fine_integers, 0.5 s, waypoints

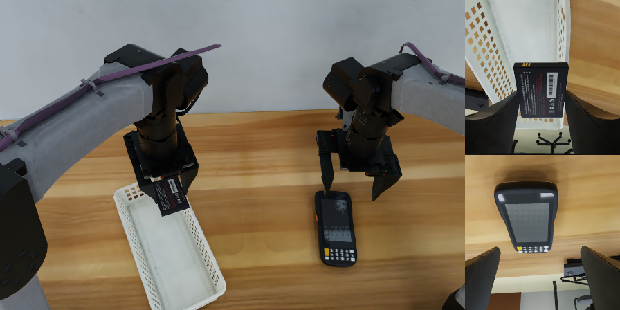R 250 -194 91, -9 -1 -100, -12 -99 2, 87. L 249 142 133, 1 6 -100, 30 -95 -5, 49. Camera -64 74 723, 54 -7 -84, -7 -100 3
25041,-19430,9138,31159,-1847,-1410,8700,24896,14244,13251,-30522,-4686,-267,4884

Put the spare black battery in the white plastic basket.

24628,-18537,7469,31228,-1970,-1810,8700,23730,16215,13839,-30749,-5465,160,538
